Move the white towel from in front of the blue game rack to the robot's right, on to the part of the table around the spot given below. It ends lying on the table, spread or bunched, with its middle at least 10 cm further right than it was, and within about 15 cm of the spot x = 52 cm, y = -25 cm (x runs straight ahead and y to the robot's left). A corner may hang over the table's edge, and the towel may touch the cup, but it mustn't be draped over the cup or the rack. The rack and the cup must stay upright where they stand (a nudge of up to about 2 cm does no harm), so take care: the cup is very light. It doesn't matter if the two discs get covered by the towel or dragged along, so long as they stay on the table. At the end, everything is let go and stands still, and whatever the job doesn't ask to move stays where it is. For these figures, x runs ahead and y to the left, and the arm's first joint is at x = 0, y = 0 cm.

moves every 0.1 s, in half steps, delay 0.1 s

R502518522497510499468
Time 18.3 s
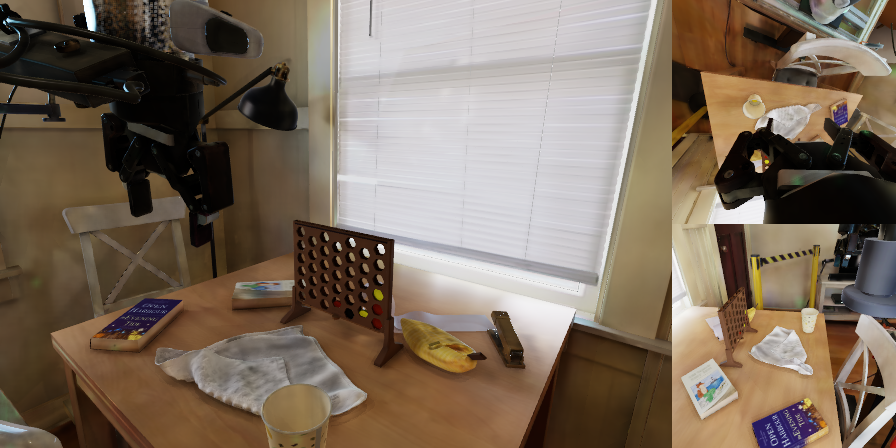C513 R458522339489597523415479548087e360440269

R504538545496518500468
R509554567493528500471
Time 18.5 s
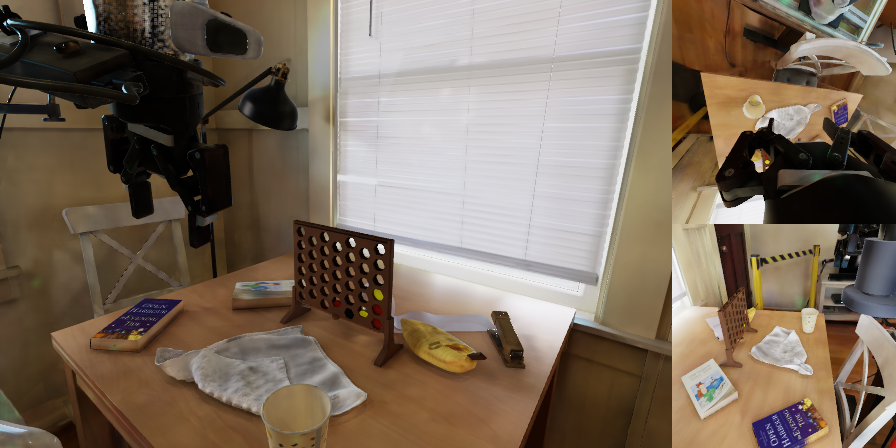C513 R458523340489597523416479549080e360440269

R509566582491532501481
R512570587491534501490
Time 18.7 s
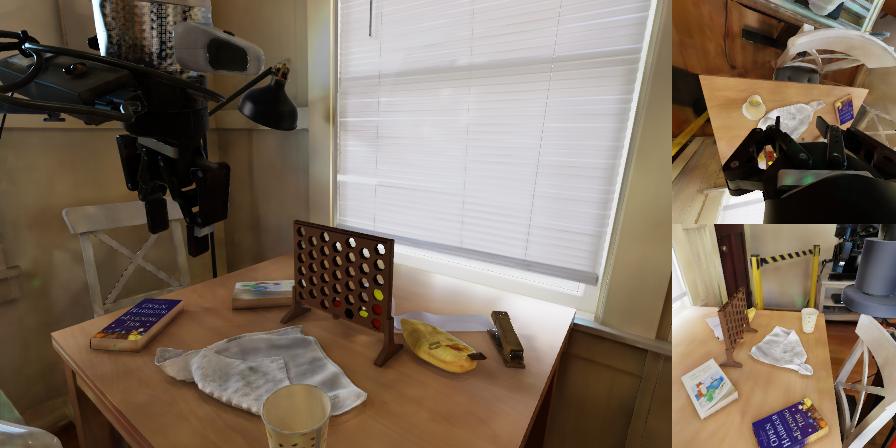C513 R458526344491597521419480555061e361438272

R510554569494528501500
R512554568494528501500
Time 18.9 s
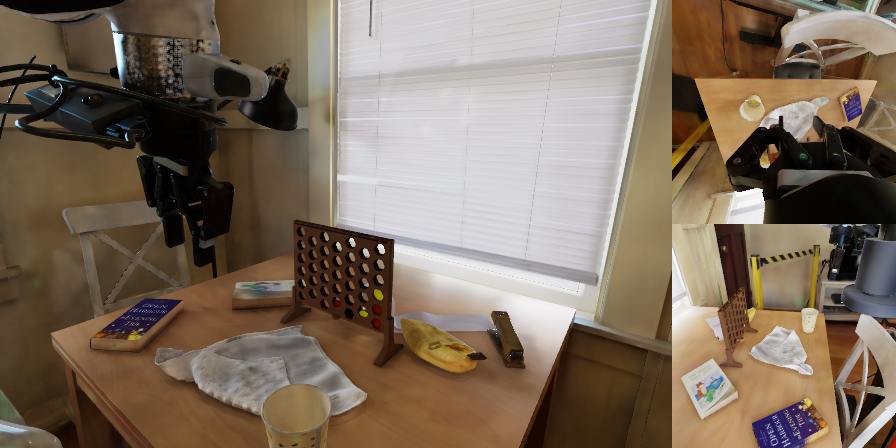C513 R458531350492598519423482561055e364436275

R513554570494532501500
R514558579493534500500
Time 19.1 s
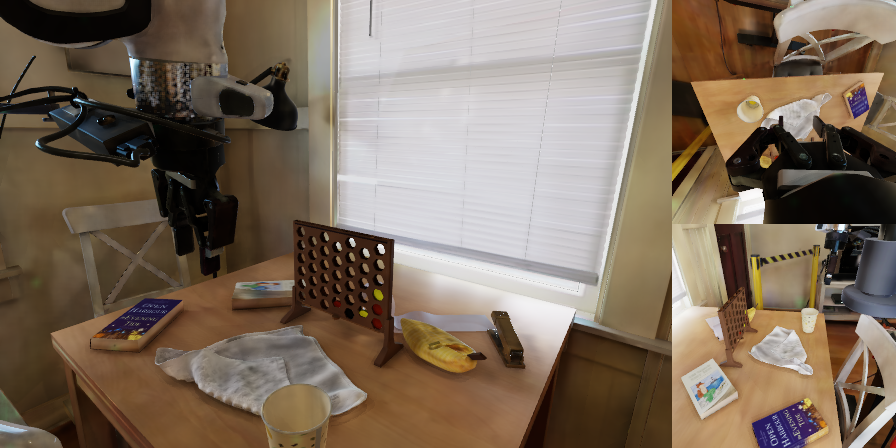C513 R459535354493598518427483567055e368434279

R509550567494528499500
R511552571494528499500
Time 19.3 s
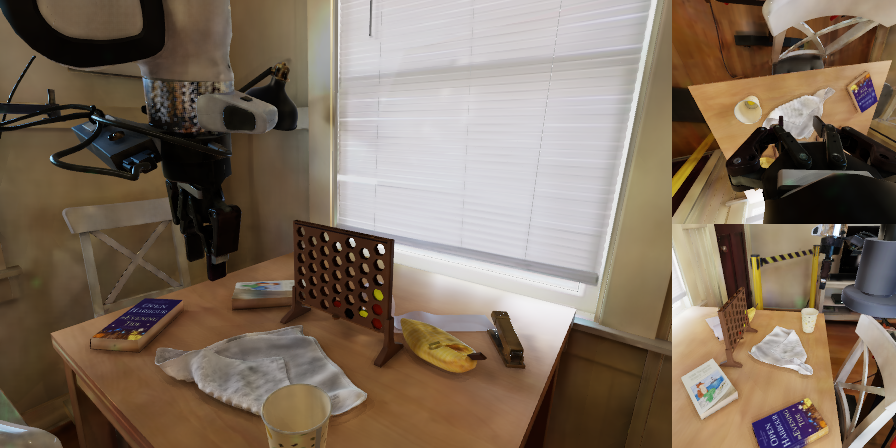C513 R460539359495599516433484572055e371433283

R512554572496530500500
R515558580494534501500
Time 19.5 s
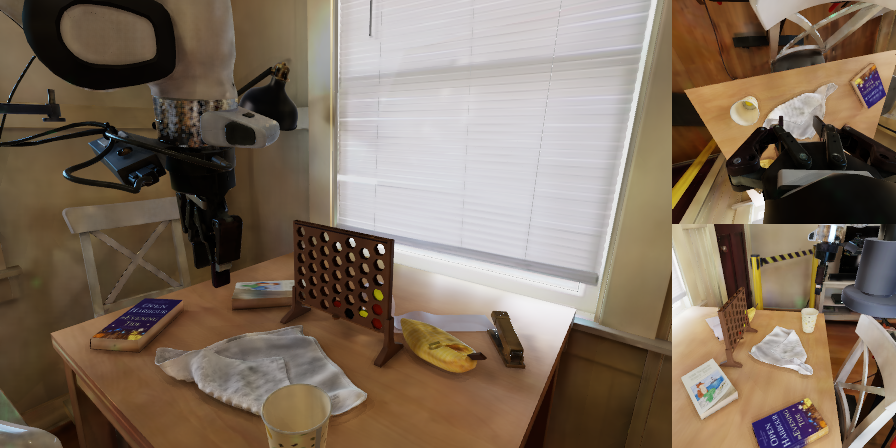C513 R460543363496599514437486577055e374432287

R513546570496528500500
R516550575494528501500
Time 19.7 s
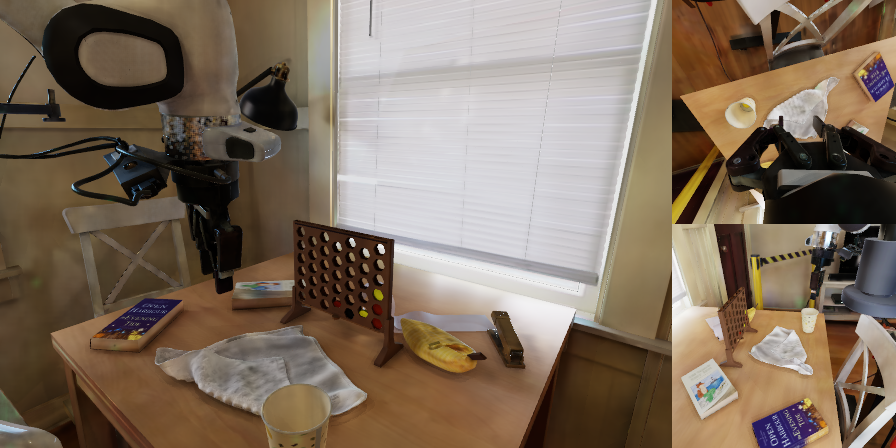C513 R460547367497599513443487581055e377431292

R518554578494532501500
R519560583493534500500
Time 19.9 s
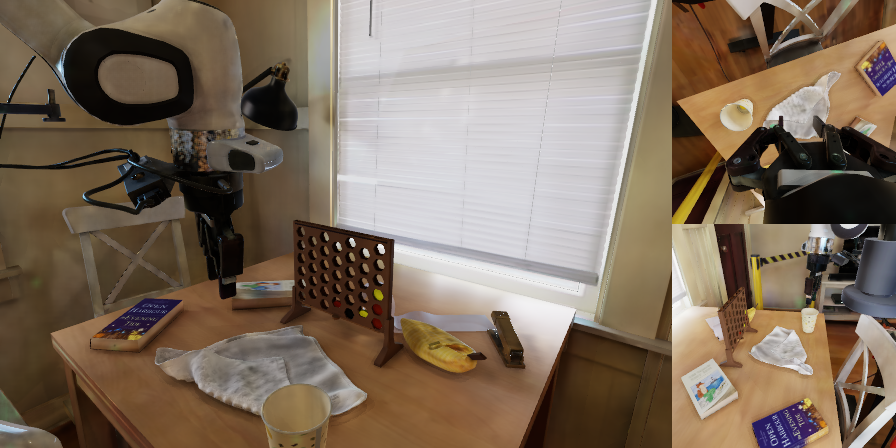C513 R460551371497599511448489585055e380431296

R517550572496528500500
R517558569496528500500
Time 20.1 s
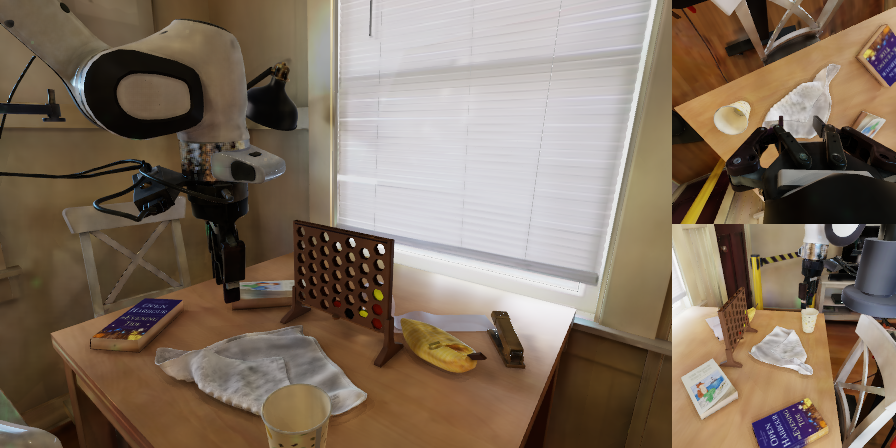C513 R461555376498600510455491589055e384431301

R519562568493530500500
R518570571493534500500
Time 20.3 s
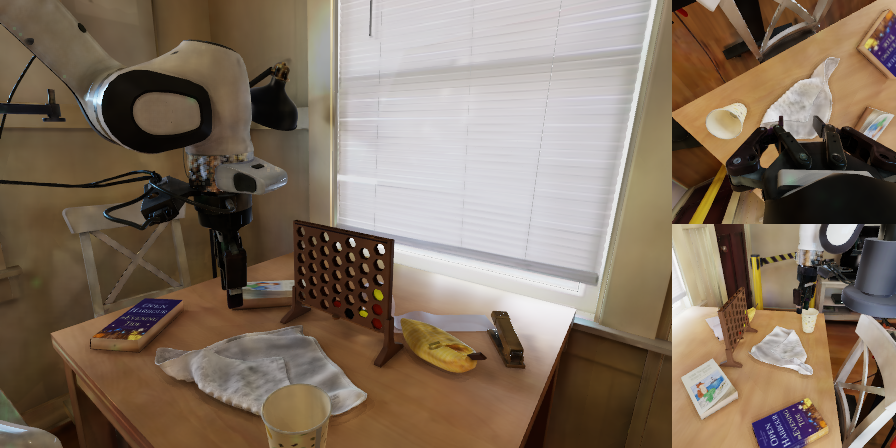C513 R461559380498600508461492592055e388431306

R518560562493528500500
R519568557492528498500
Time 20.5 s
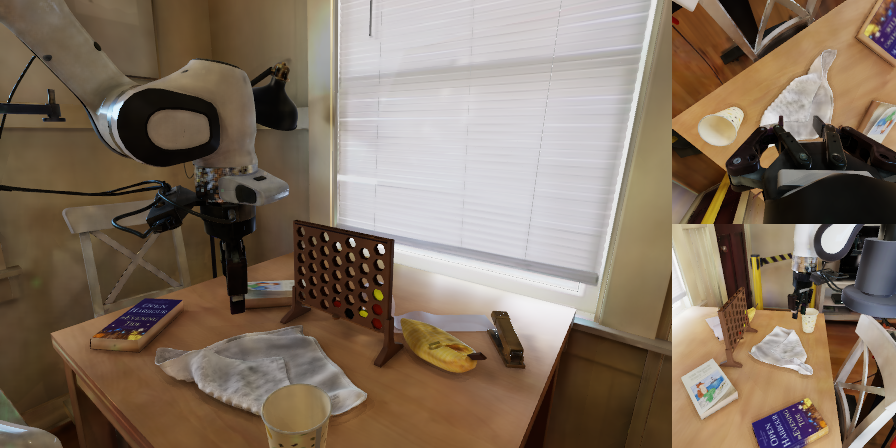C513 R461564384498600507468493595055e392432311

R521574553492528498500
R521582556491532496500
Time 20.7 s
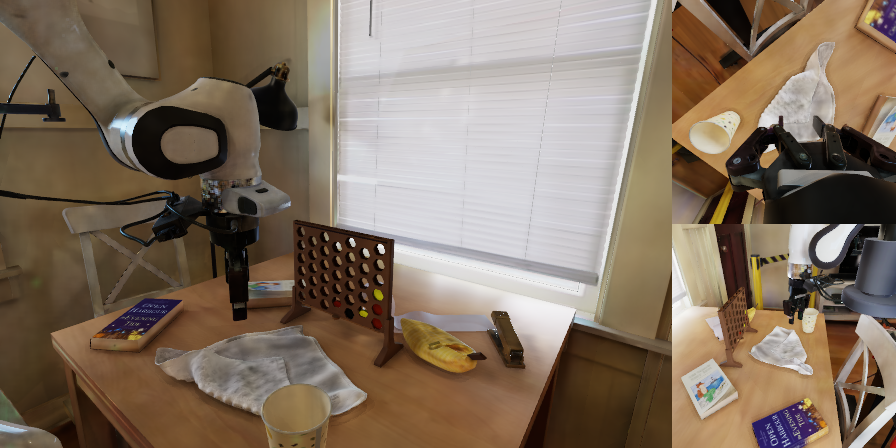C513 R461569387498600505475495597055e396434316

R518570548493526497500
R516576544493520497500
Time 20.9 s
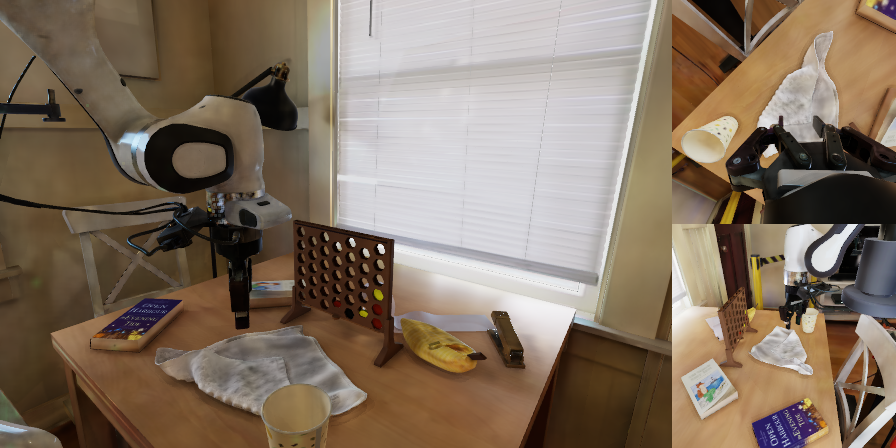C513 R462574390499600503482497598055e399436321

R516576537496516498500
R516574533496514498500
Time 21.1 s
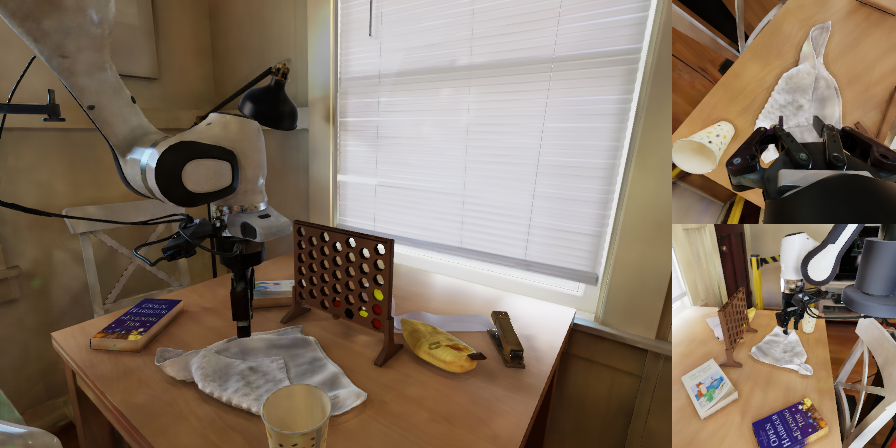C513 R462580393498600501487498599055e403438326

R515568528498510497500
R516552525498508497500
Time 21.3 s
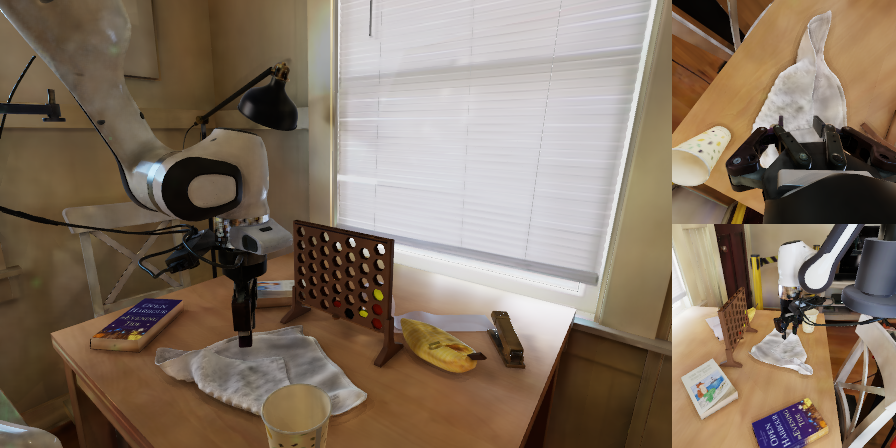C513 R462585394498600501490499599055e405441330

R514542522498506497500
R513534518
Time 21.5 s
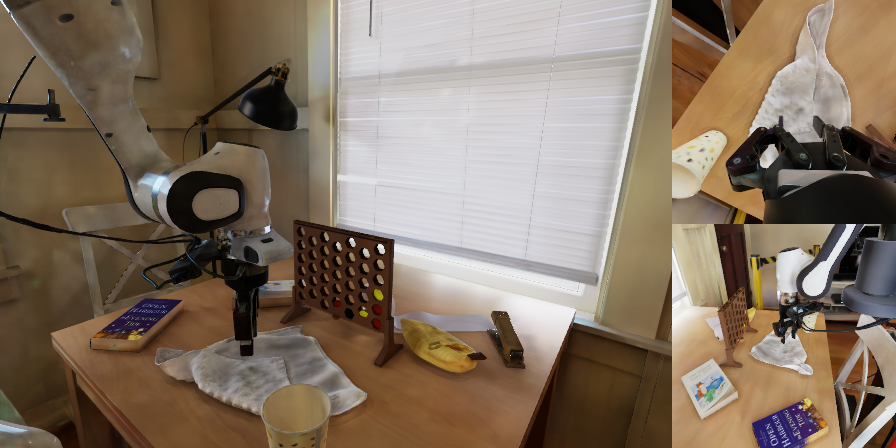C513 R463590395498600500491500600055e408443333

R511528514
R512524511
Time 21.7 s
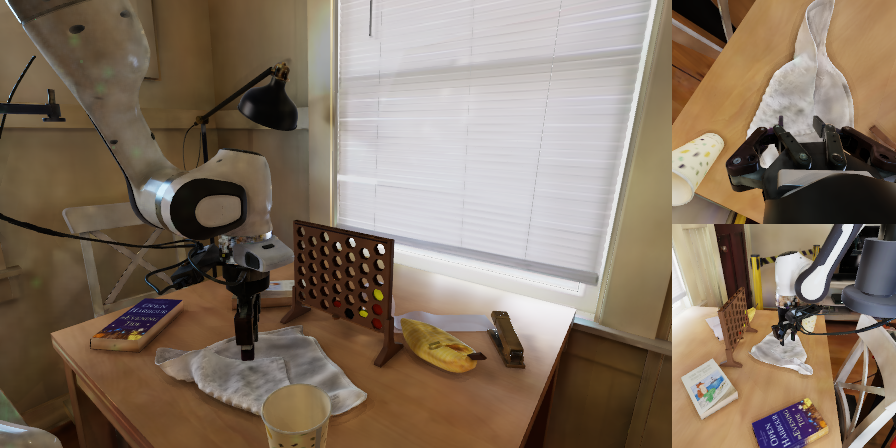C513 R463592396498600500492500600055e409444334

R512522511
R512520511
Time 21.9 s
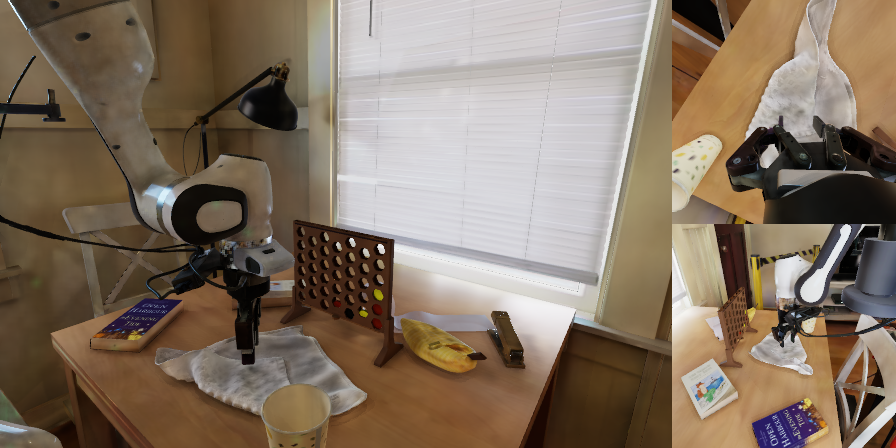C513 R463594396498600499492500600055e410445336

R510520513
R509520511
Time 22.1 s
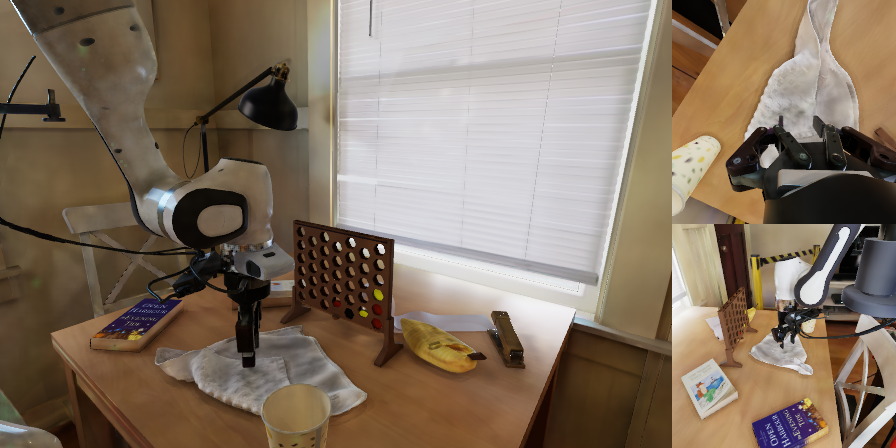C513 R463596396498600499492500600055e410446336

R509514511
R509510511
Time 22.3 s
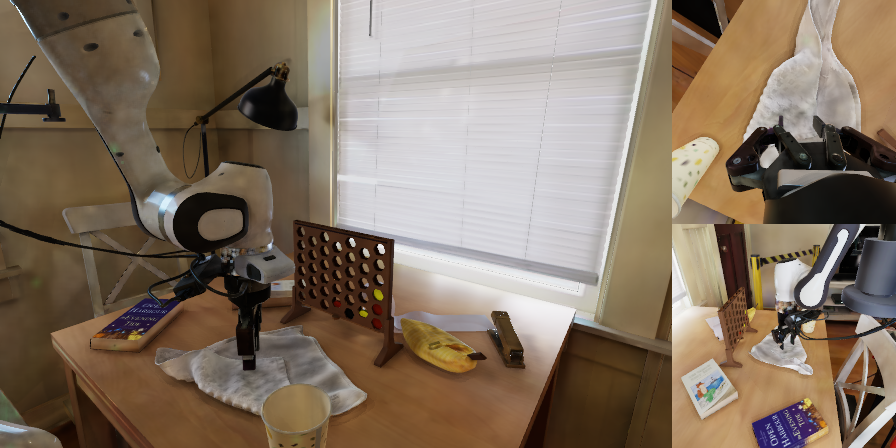C513 R463597396498600499492501600055e411447337

R509504511
R509500511
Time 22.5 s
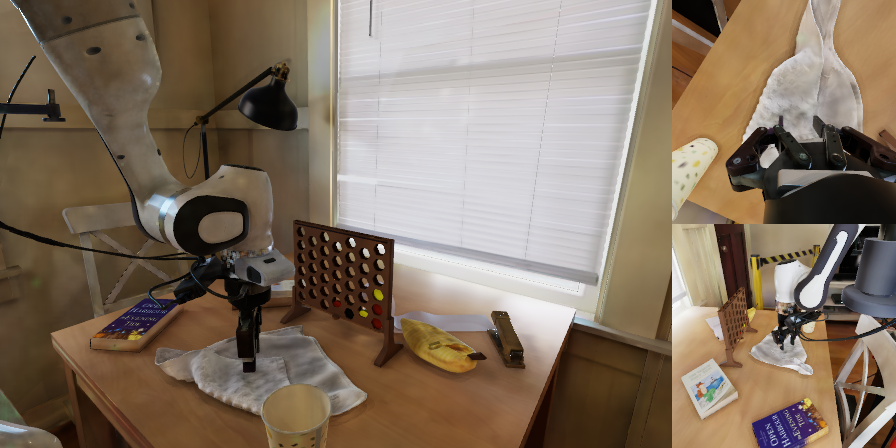C513 R463598396498600499492501600055e411447338

R509498511
R508498509
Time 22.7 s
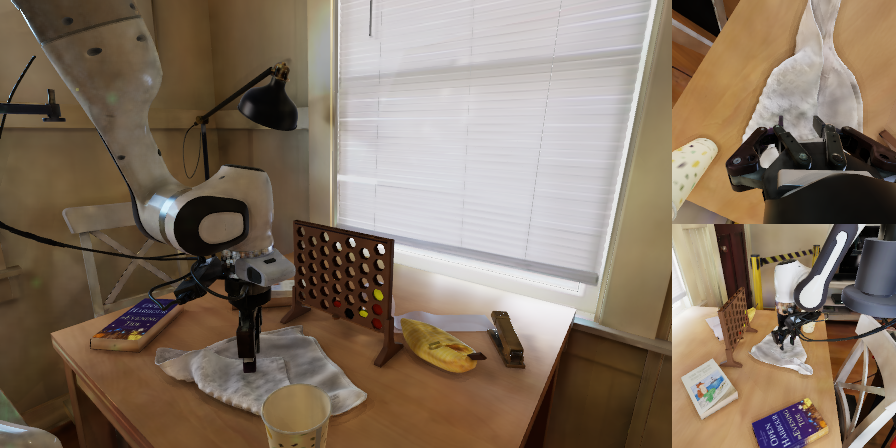C513 R463598396498600499492501600055e411447338

R507500507
R505502504
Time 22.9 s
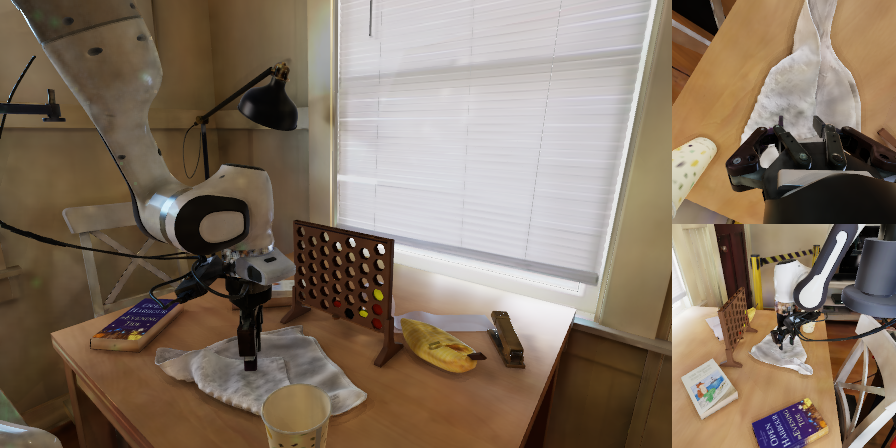C513 R464598397499600500493500600055e411447338

R503502501
hold
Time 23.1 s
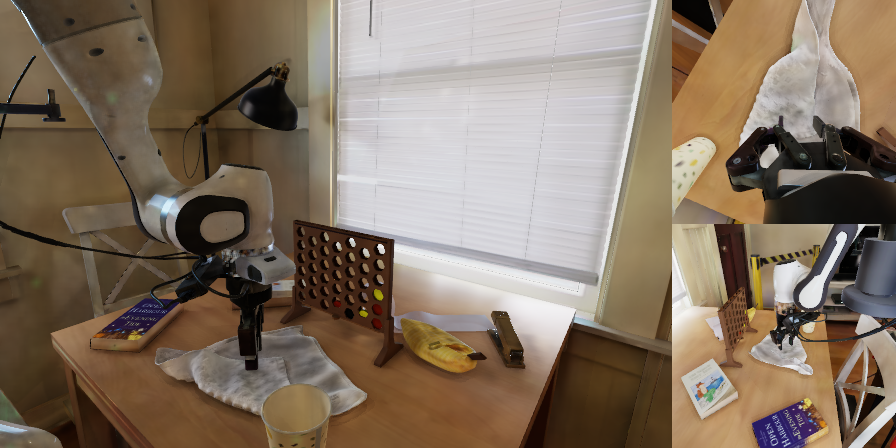C513 R464598397499600500493500600055e411447338

hold
hold
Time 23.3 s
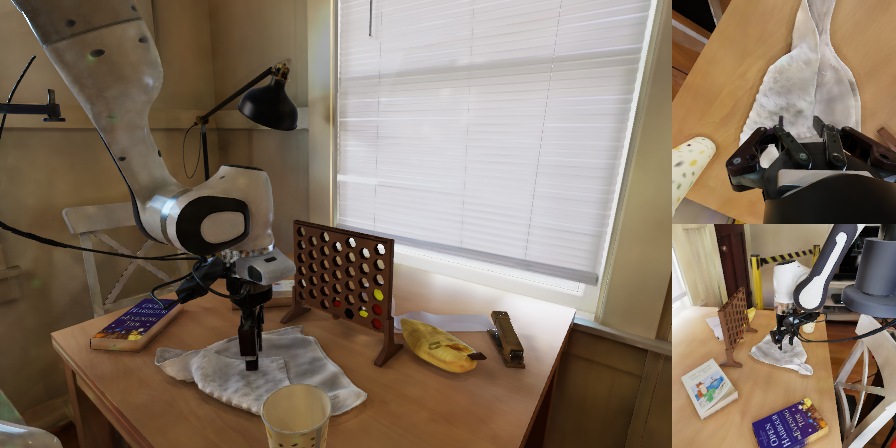C513 R464598397500600499493500600055e411448339

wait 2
R500504500
R500510500
R500514500502498499500
R502520499
R502522499
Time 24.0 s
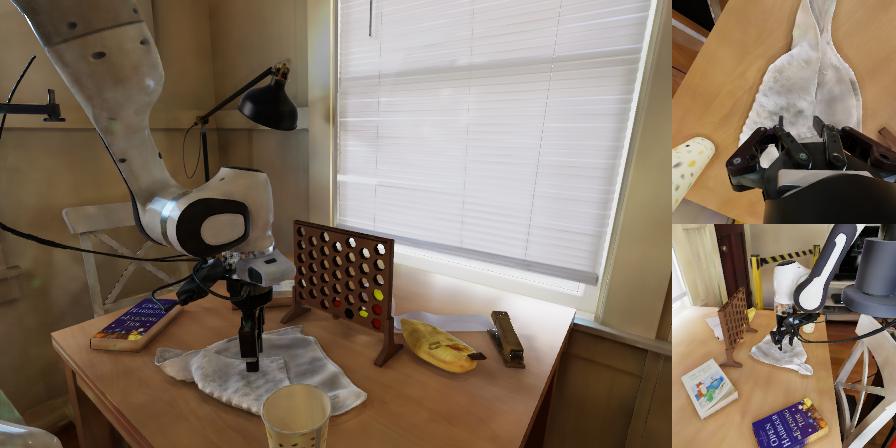C513 R464599397500600500493500600055e412448339

R499520498
R499520498
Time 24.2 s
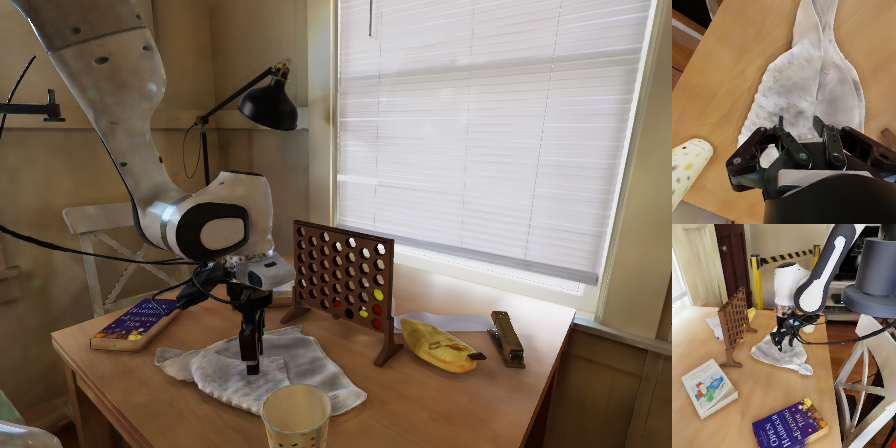C513 R464601397500600500493500600055e412449340

R500520500
R500518500
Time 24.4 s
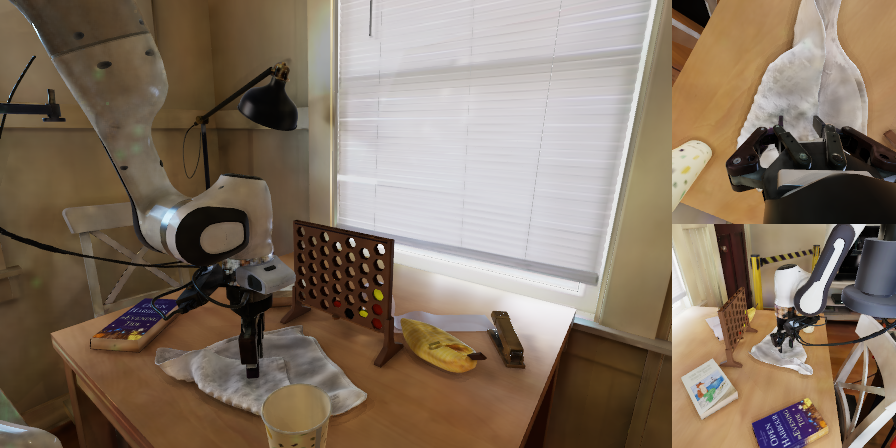C513 R464602397501600500493500600055e413450340

R501520502
R501520502
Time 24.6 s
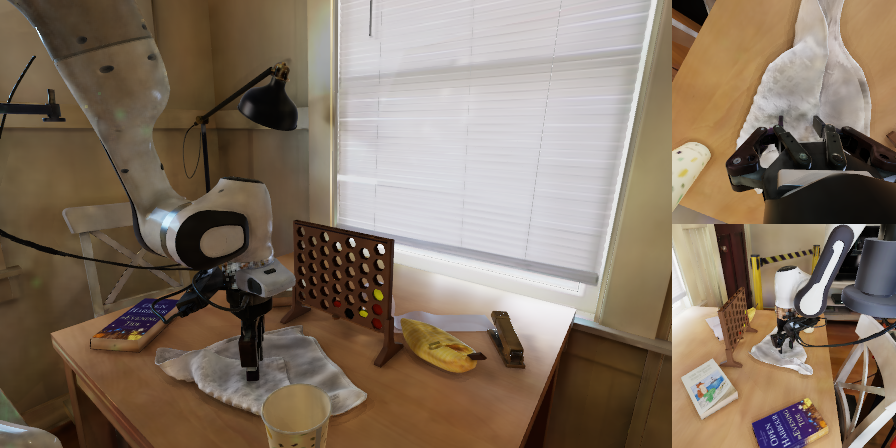C513 R464603397501600500493500600055e413450341

R501520502
R501524502
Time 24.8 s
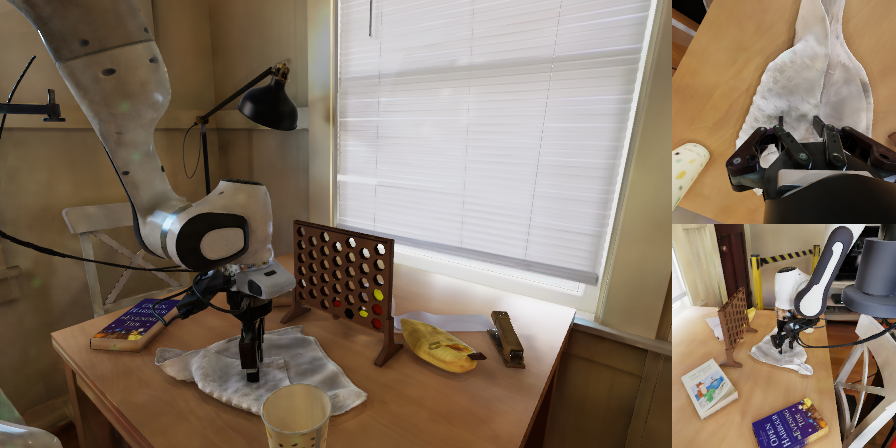C513 R464604397501600500493500600055e414451341

R501528502
R501532502
R500500500500500500500
hold
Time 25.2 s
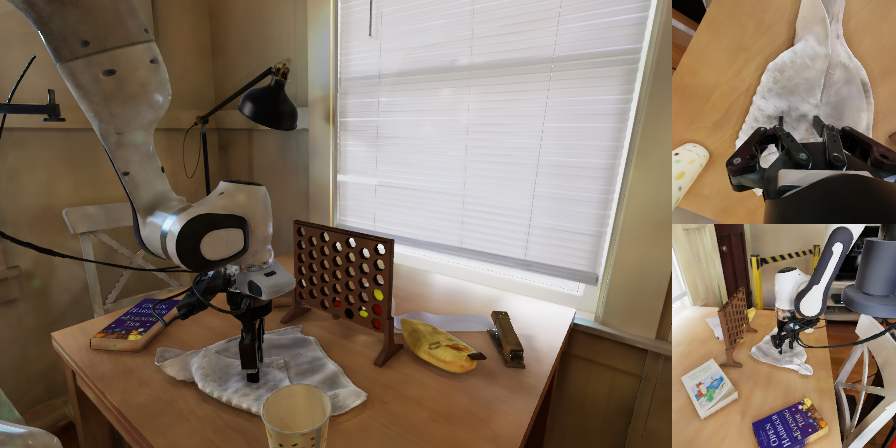C513 R464604397501600500493500600055e414451341

R500498500
hold
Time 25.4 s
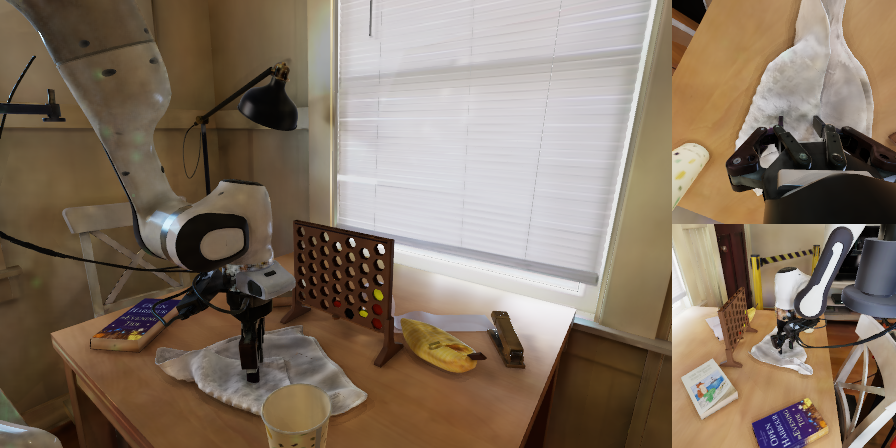C513 R464604397501600500493500600055e414451342

R499500498500500500460
R499500498500500500460
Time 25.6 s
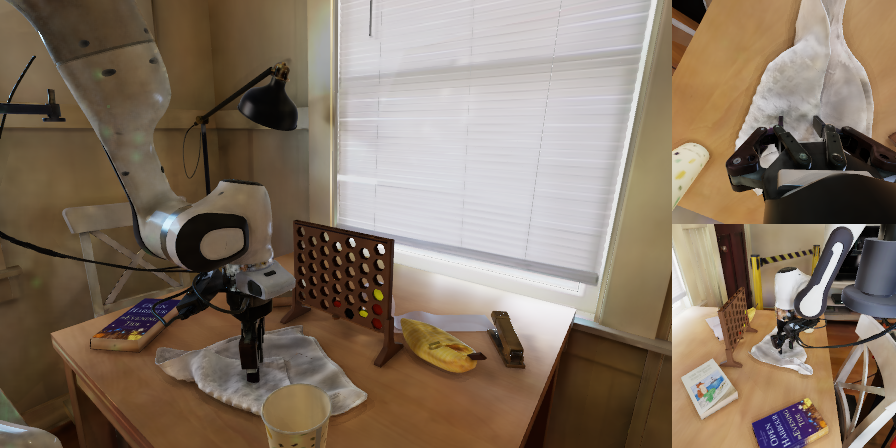C513 R464604397501600500493500600054e413451342

R499502498500500500460
R495506496499500503460
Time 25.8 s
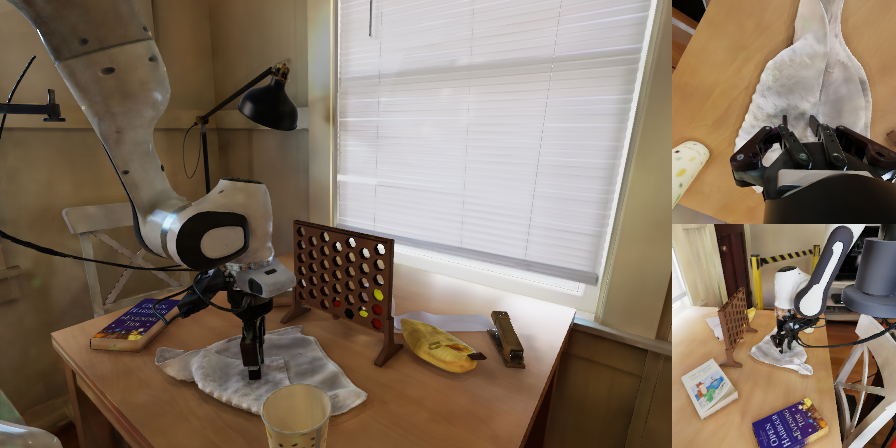C513 R465603397501600500493500600038e413450341

R492508495499500503466
R492510491499500503476
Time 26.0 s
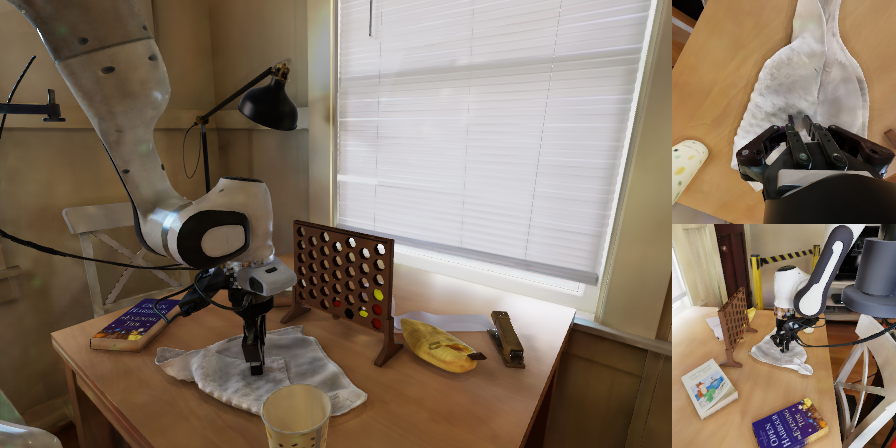C513 R465603398502600501493499600019e413450341

R493510488498500504485
R492510486498502504490
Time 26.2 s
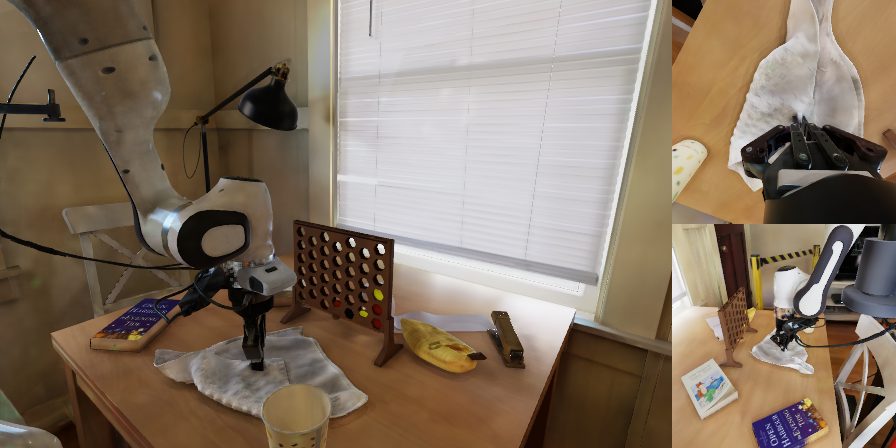C513 R465603398502600501492499600010e413450342

R493508488498502504490
R493508488499502503490
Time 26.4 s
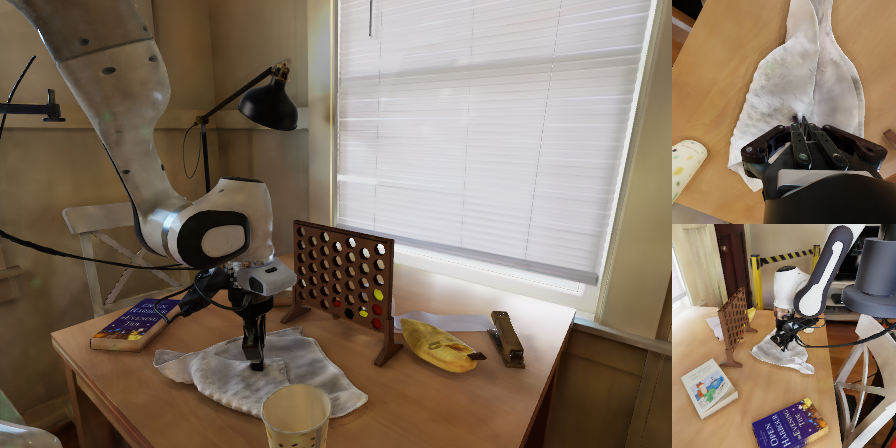C513 R465603398502600501492499600010e413451342

R493508488
R493508488
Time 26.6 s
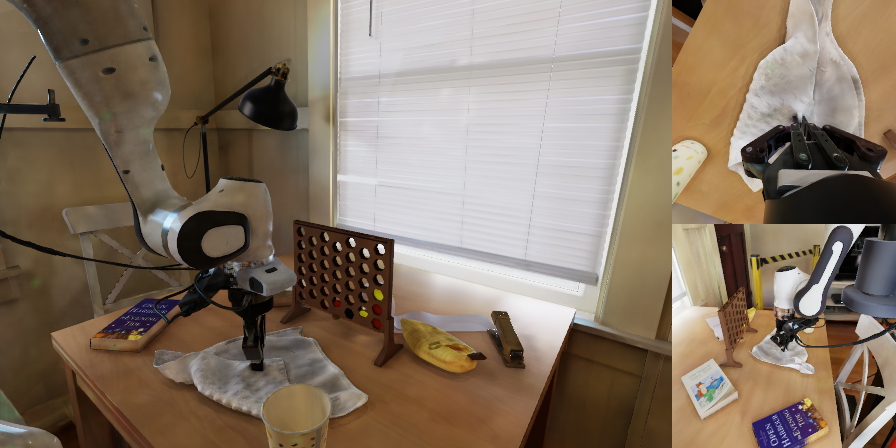C513 R465603398502600501492499600010e413450342

R493508488
R493508488
R493476488
R493444488
R495396489
R499350491
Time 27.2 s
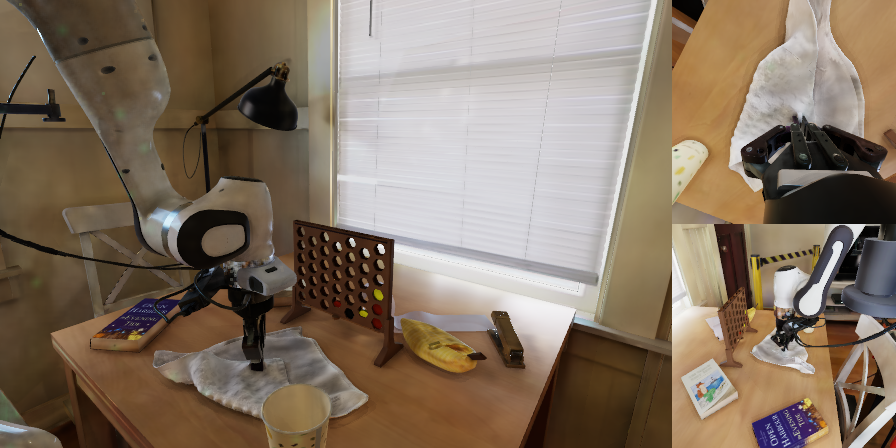C513 R465602398502600500493500600010e413450341

R507314493
R503346493
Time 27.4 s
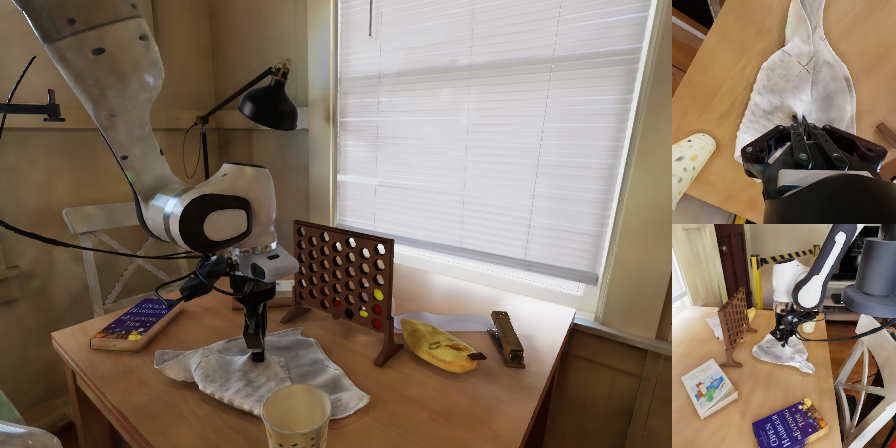C513 R466594398501600500494500600010e410446337

R507344493500502500490
R517348494498504501490
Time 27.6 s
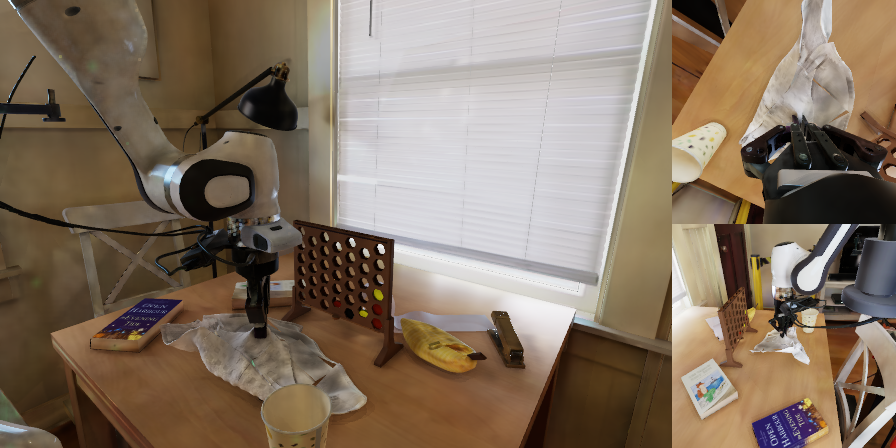C513 R468583398501600501495499600010e406442331

R528336496498508501490
R523370500499506498490
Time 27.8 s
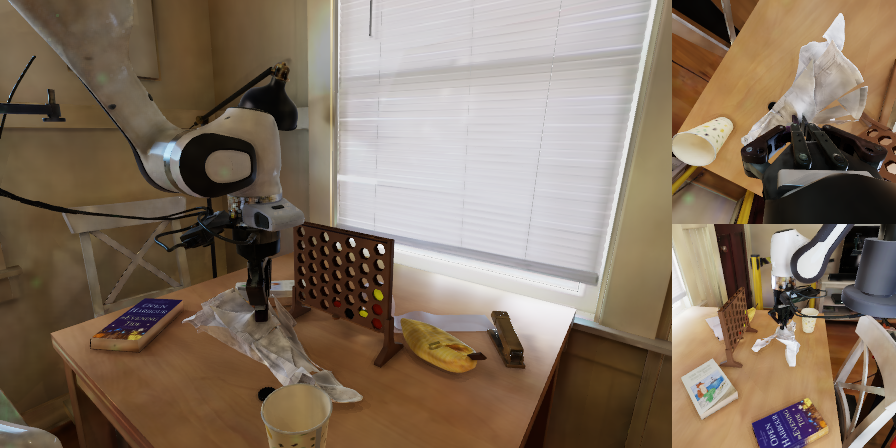C513 R469574397500600500496500600010e403439327

R513408499
R501450497
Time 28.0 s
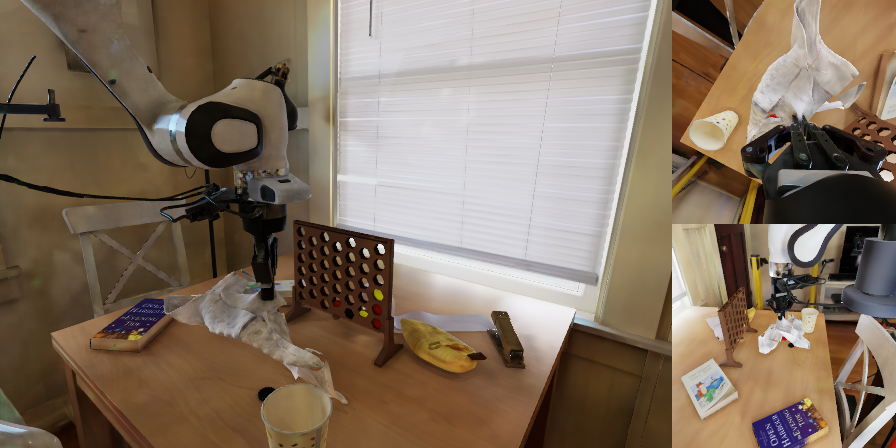C513 R472565398501600501498499600010e401437324

R493474497
R494480499
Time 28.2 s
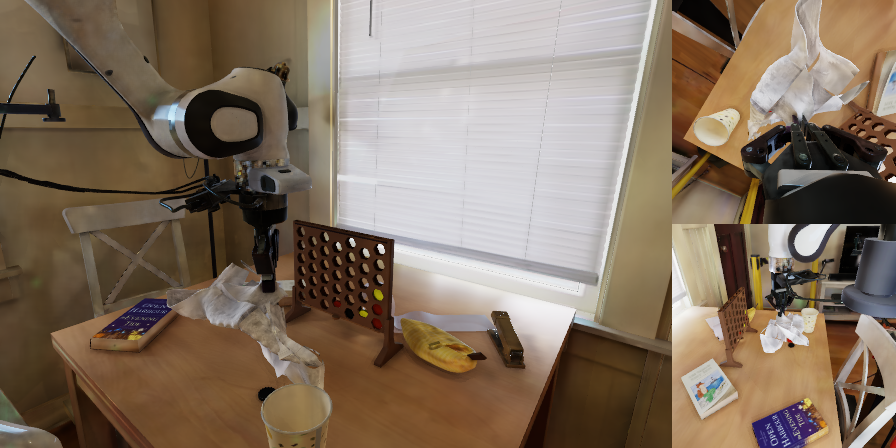C513 R472563397501600501498499600010e400437323

R494480499
R496480500
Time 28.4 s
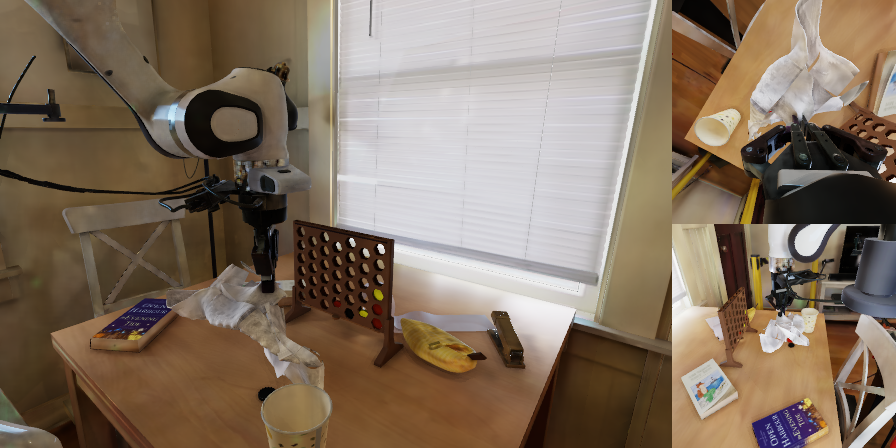C513 R472563397501600500498500600010e400437323

R498480501
R500484500
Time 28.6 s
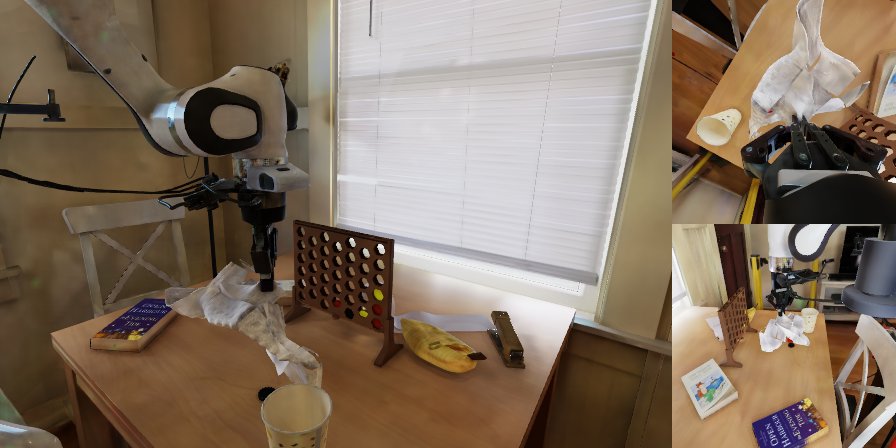C513 R471562397501600500498500600010e400436322

R500490500
hold
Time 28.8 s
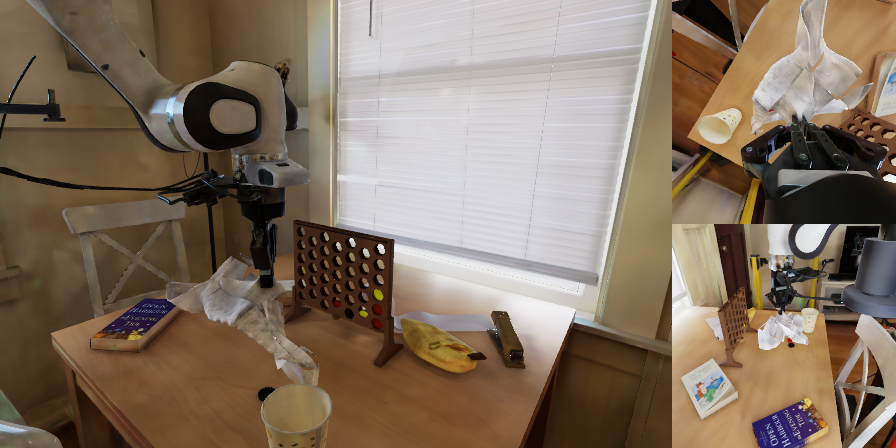C513 R471560397501600500498500600010e399436321

hold
R500504500
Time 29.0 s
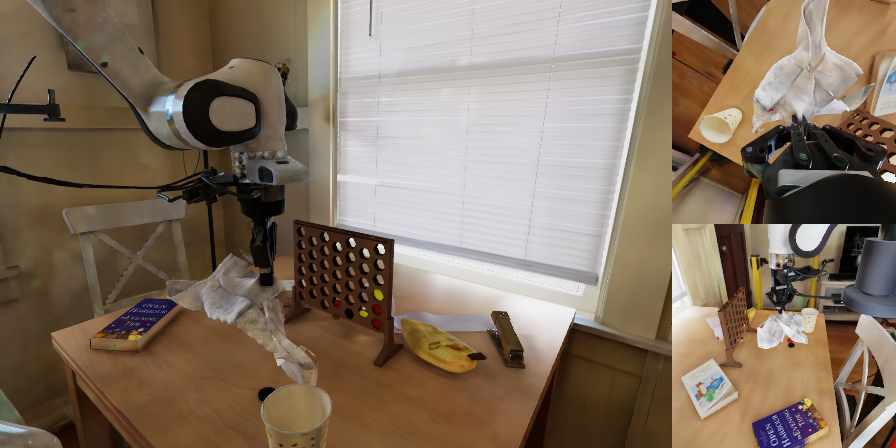C513 R471559397501600500498500600010e399436321

R500504500
R500504500
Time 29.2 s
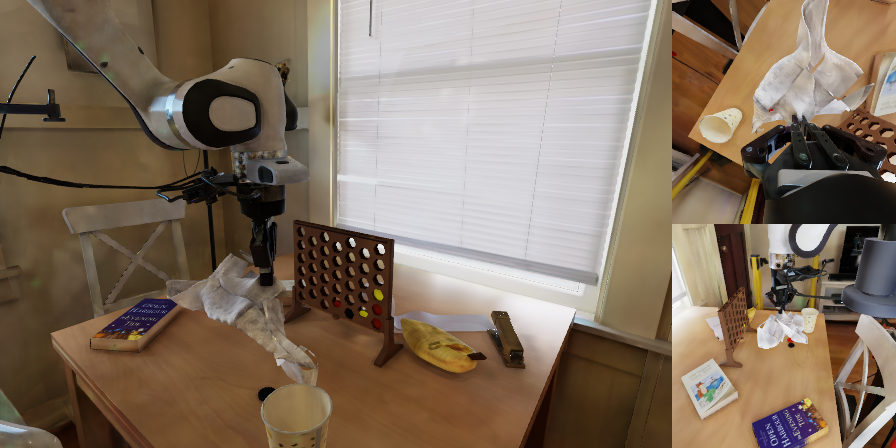C513 R471559397501600500498500600010e399436321

R500504500
R500504500
R500504500
R500504500
R500504500
R500504500
R500504500
hold
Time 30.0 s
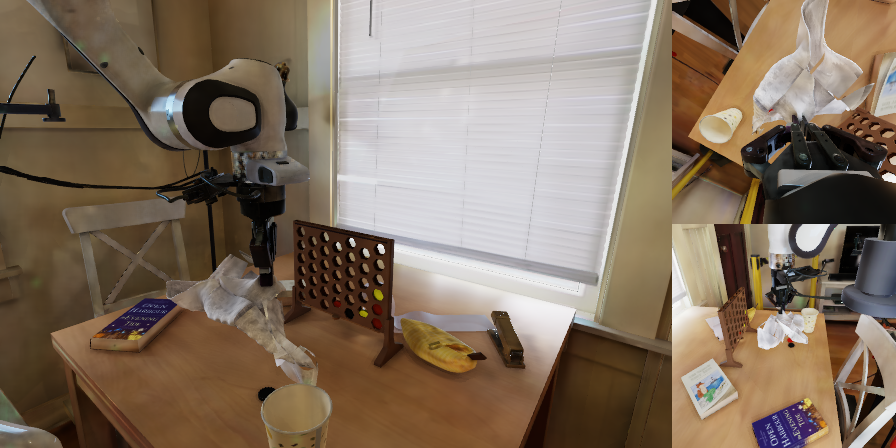C513 R471560397501600500498500600010e399436321

hold
hold
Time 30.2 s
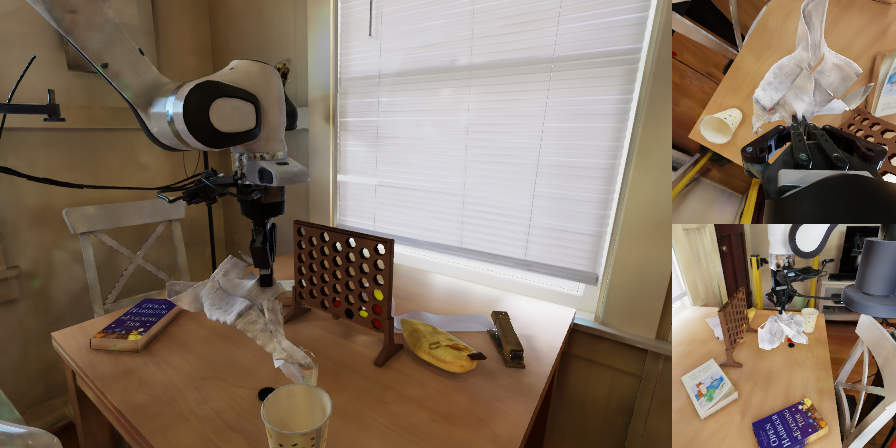C513 R471560397501600500498500600010e399436321

hold
hold
R530500495500514500490
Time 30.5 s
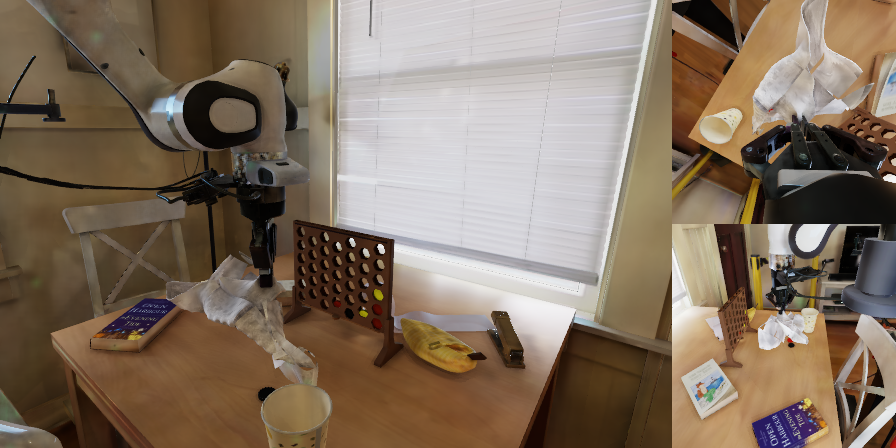C513 R471560397501600500498500600010e399436321

R560500491501528502490
R566500492501528502490
